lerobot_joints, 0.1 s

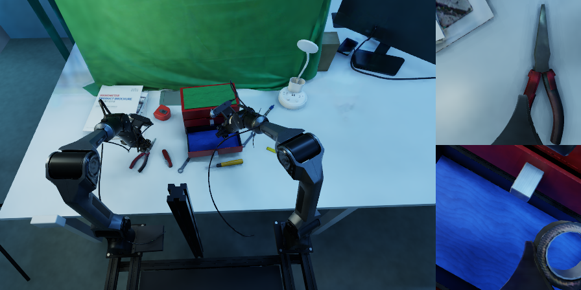R joints 29 108 -72 0 28 -10, 410 -74 85, 44 23 -87, 59 -80 9, 51. L joints -5 94 -58 -4 46 25, 330 273 74, 18 -7 -98, -42 -91 -1, 57. Camera -199 -25 914, 54 -1 -84, -2 -100 0
{"right_j1.pos": 29.3, "right_j2.pos": 108.2, "right_j3.pos": -72.1, "right_j4.pos": -0.3, "right_j5.pos": 27.7, "right_j6.pos": -10.1, "right_grip.pos": 51, "left_j1.pos": -5.2, "left_j2.pos": 93.7, "left_j3.pos": -57.5, "left_j4.pos": -3.5, "left_j5.pos": 46.1, "left_j6.pos": 25.3, "left_grip.pos": 57}

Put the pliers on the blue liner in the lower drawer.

{"right_j1.pos": 29.3, "right_j2.pos": 108.2, "right_j3.pos": -72.1, "right_j4.pos": -0.4, "right_j5.pos": 27.7, "right_j6.pos": -10.1, "right_grip.pos": 10, "left_j1.pos": -4.6, "left_j2.pos": 94.8, "left_j3.pos": -56.8, "left_j4.pos": -3.8, "left_j5.pos": 45.2, "left_j6.pos": 25.4, "left_grip.pos": 58}
